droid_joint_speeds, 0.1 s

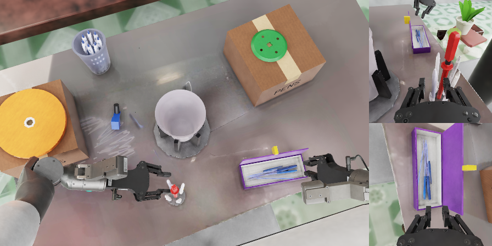R joints -40 65 -27 -104 -17 5 -1, 182 -288 76, 48 31 -82, 88 -14 46, 20. L joints -39 24 101 -34 -59 -51 -70, 255 51 101, -33 -90 -30, -94 33 5, 32. Camera 117 51 1045, 27 -9 -96, -32 -95 0

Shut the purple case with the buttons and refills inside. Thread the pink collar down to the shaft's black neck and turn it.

[-0.09, -0.04, 0.09, -0.16, 0.27, 0.29, 0.04, 0.70, -0.12, 0.32, -0.08, -0.10, -0.20, 0.00, -0.36, 0.47]
